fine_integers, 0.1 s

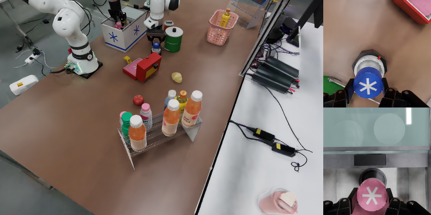R 24 -149 168, 2 11 -99, 100 0 2, 52. L 324 -125 87, -4 9 -99, -90 -44 0, 52. Camera 867 -1152 877, -24 54 -81, 88 47 5
2425,-14926,16813,-21771,-21731,-1443,5183,32387,-12454,8732,-26179,16249,1323,5156

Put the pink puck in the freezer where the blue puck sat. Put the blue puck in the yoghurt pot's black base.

2503,-14035,15517,-21263,-21570,-1641,1217,32583,-12797,8448,-26177,16259,1324,1094
